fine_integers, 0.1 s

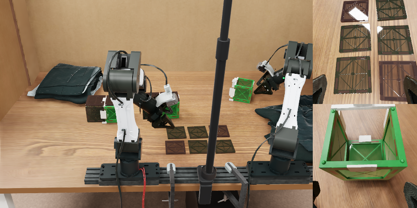R 486 -302 70, 27 70 -66, 92 -39 -4, 91. L 213 104 96, 7 -75 -66, -100 -2 -8, 86. Camera -862 171 862, 84 -1 -54, -1 -100 0
48629,-30209,7030,-20849,-13630,-9127,9143,21280,10423,9637,17269,-17551,8672,8560

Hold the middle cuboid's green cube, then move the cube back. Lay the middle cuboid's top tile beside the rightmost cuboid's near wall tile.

48677,-31120,10530,-20667,-14294,-9699,9180,24954,12357,11204,18428,-18299,7721,8688
